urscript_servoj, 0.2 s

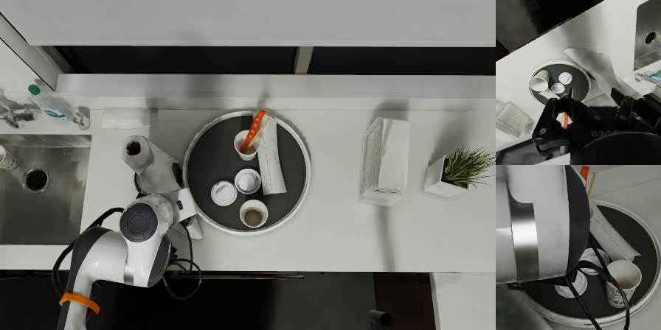R joints -2 -18 0 -128 5 126 14, 530 -2 333, 27 6 -96, 30 94 14, 88. Camera 359 -236 1389, 28 4 -96, 12 -99 0
servoj([-0.0286, -0.3079, -0.0009, -2.2287, 0.0799, 2.1996, 0.2427])
rq_move(0)

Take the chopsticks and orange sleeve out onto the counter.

servoj([-0.0949, -0.0739, 0.0359, -2.0895, -0.1125, 2.3711, 0.5213])
